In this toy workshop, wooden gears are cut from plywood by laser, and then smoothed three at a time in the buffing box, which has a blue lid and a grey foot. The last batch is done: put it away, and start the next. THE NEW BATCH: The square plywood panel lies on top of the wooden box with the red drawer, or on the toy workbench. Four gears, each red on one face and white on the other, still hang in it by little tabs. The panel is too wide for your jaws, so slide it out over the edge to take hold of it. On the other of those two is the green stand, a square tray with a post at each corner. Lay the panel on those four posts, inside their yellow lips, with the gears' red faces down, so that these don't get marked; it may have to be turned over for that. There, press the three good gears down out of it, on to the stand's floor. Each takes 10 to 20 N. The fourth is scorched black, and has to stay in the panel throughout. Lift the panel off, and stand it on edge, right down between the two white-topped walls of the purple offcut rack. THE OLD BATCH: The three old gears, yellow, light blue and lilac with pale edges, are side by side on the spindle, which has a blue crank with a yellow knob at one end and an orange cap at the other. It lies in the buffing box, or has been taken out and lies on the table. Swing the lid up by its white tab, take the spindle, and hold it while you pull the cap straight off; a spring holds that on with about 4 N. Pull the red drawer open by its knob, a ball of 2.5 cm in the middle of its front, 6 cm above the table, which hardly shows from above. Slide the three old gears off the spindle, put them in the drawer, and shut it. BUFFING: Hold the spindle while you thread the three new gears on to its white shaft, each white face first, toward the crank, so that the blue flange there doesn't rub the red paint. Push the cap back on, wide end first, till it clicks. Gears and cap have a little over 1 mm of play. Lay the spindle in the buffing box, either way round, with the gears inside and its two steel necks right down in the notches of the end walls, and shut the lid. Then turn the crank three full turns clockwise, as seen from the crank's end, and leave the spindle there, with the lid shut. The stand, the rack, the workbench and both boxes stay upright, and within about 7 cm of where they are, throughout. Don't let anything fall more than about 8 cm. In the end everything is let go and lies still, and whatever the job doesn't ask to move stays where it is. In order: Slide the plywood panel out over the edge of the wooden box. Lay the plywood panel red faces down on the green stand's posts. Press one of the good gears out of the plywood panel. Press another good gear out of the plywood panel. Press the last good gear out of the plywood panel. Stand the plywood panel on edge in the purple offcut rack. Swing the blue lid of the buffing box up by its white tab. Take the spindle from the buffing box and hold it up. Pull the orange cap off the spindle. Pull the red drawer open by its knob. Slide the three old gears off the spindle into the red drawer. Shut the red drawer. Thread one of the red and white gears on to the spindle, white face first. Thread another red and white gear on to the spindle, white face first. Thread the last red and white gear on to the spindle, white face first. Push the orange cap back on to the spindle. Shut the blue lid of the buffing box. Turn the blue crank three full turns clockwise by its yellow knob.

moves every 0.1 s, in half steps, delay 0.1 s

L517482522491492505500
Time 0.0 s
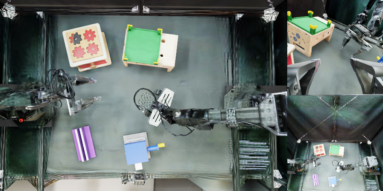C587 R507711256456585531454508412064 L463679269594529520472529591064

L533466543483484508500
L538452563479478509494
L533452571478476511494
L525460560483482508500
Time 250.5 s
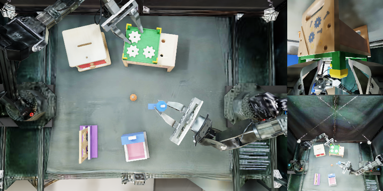C587 R511646251414501551449497414017 L497686318560554441428505431056

R500504498 L504520488
R500504498 L500500500500500500500
R500504498 L500500500
R500504498
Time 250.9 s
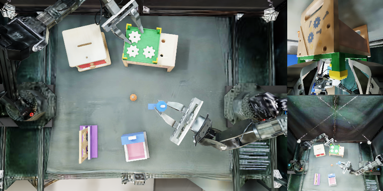C587 R511646251414501551449497414017 L497686318561553441428505431056

hold
L502502498500500500460
L502502498500500500460
L502500500500500500460
L502500498500500500460
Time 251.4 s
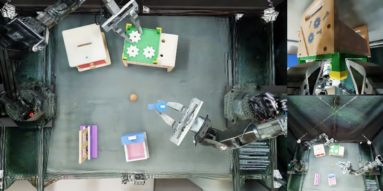C587 R511646251414502551449498414017 L497686318561553441428505431045

L500502498500500500460
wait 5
L500470498
L500440498
L503414492505500493490
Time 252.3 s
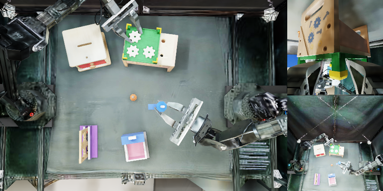C587 R511646251414502550449498414017 L497685318560553440428504431045

L506400489512502483490
L509408477518502472490
L513422465521502464490
L515434460521500460490
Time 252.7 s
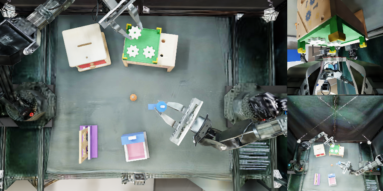C587 R511646251414502551449498414017 L498672316566550444429517432045

L516438458521500460490
L514438457521500460490
L513440459519500460490
L513440459519500460490
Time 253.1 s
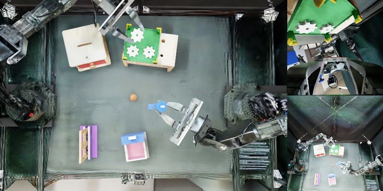C587 R511646251414502551449498414017 L500662310577540450436543437045

L513444459519500460490
L513444459519500460490
L514446457519500460490
L511446459519500460490
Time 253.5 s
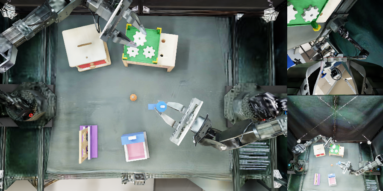C587 R511646251414502551449498414017 L503653305585527455449566444045

L511448459519500460490
L511448459520500458490
L511452459520502458490
L511452459519502460490
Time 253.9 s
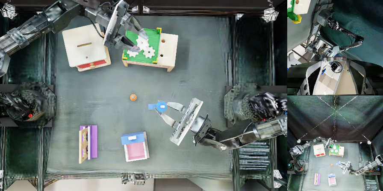C587 R511646251414502551449498414017 L505645299590511458468583455045

L511456461519500460490
L511456459519500460490
L511458459519500460490
L509460461519502460490
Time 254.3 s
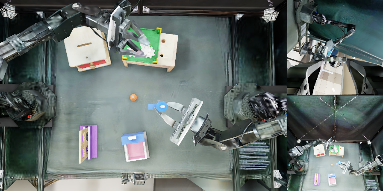C587 R511646251414502551449498414017 L508638293591495459490594468045

L507460459519502460490
L507462459519502460490
L510466457519502460490
L508466457520502458490
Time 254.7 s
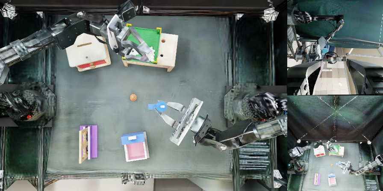C587 R511646251414502551449498414017 L510631287588480457513597482045

L509472459519502460490
L511480461519504460490
L511484463519504462490
L513482463519502460490
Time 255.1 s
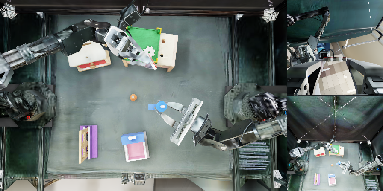C587 R511646251414502551449498414017 L511626280581465452537593495045

L513478463520502458490
L513478463520502458490
L513482461520504458490
L511482461521504458490
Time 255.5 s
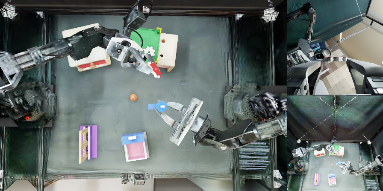C587 R511646251414502551449498414017 L513622274571454447558581507045

L509484463521502458490
L509486461521502458490
L509486461521502458490
L511488461521504460490
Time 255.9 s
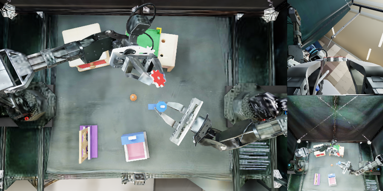C587 R511646251414502551449498414017 L515620268559446439576562518045

L509488461521504460490
L509492461521502458490
L509492461521502458490
L509494459521504458490
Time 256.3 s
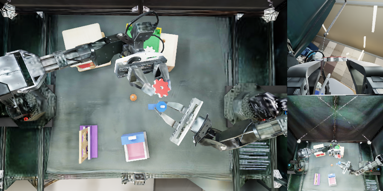C587 R511646251414502551449498414017 L517617261545443432588539525045

L509494459523504459490
L507496459521504460490
L507496465518502466490
L504496472515502474490
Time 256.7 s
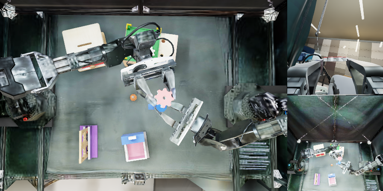C587 R511646251414502551449498414017 L518616255531443424595514528045

L503504480510502481490
L502510486508502487490
L504514488505502491490
L502514488505502491490
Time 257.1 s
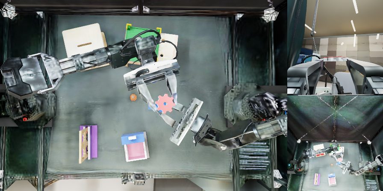C587 R511646251414502551449498414017 L519617252525446420596502529045

L502514488505502491490
L502512488503502492490
L499504492501502494490
L499500492
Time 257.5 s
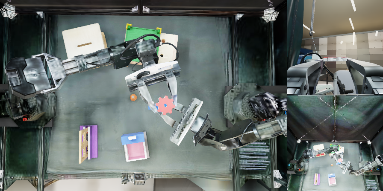C587 R511646251414502551449498414017 L519619251523446419596497529045

L501498496
L501498496
L499498496
L499498496
L501498496
L501498496
L499496496
L501498496
L501498496
L499496496
L499496496
L501498496
L501498496
L501498496
L501498496
L501498496
hold
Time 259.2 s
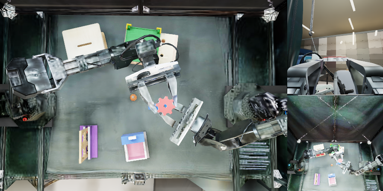C587 R511646251414502551449498414017 L519619251522446419596496529045

hold
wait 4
L500508500
L500512500
L500516500500500498490
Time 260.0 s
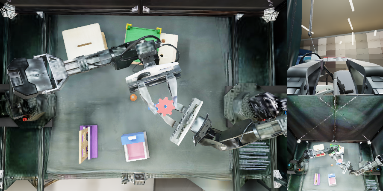C587 R511646251414502551449498414017 L519619251521446419596496528045

L500520498
L500522498502500498490
L500522498
L502518500
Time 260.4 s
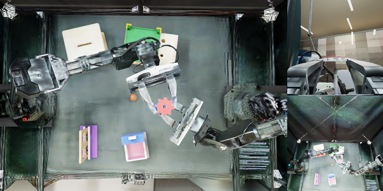C587 R511646251414502551449498414017 L519622250520446418596493528045

L500512500
L500508500
L500506500
L500506500
L500506500
L500508500
L500506500
L500508500
L502508500
L500508500
L500508500
L500506500
L500506500
L500508500
L500506500
L500506500
L500506500
L502506500
L500504500
L500504500
L500504500
L500506500
L500504500
L500504500
L502510502498500502490
L503514504496500501490
L503516504
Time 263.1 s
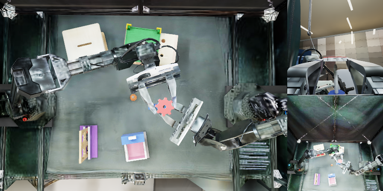C587 R511646251414502551449498414017 L519623250520446418596493528045

L504516502
L502520500
L502522500
L502524500
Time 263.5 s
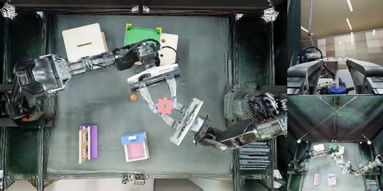C587 R511646251414502551449498414017 L519625251519445419596492528045

L504526501
L504528502
L504528501
L504530501
